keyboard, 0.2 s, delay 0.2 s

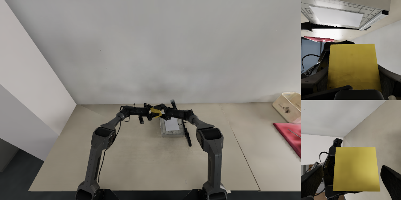R 35 726 578, -86 31 39, 34 94 0, 98. L 23 735 585, 93 31 21, -25 8 97, 57. Camera 863, -2 72 69, 100 3 0

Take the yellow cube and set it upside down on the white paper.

R> s1 L> x11
